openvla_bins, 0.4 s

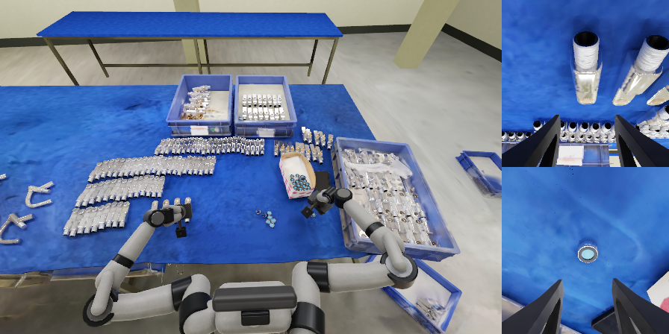R 324 210 1049, 5 59 81, -62 -62 49, 41. L -322 210 1028, -9 11 99, -99 11 -10, 45. Camera 1013, 2 -63 -77

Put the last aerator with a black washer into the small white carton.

129 142 147 128 128 128 122 128 128 128 128 128 128 131
